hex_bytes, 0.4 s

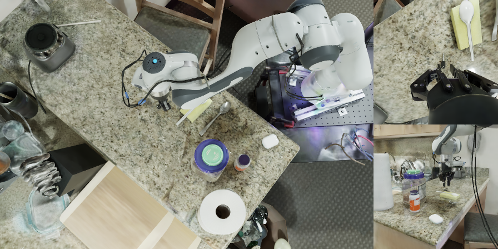R -95 1351 474, 1 100 1, 43 0 -91, 35. Camera 1401, 0 96 27, 100 0 0

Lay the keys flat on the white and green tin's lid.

800809813800800800984
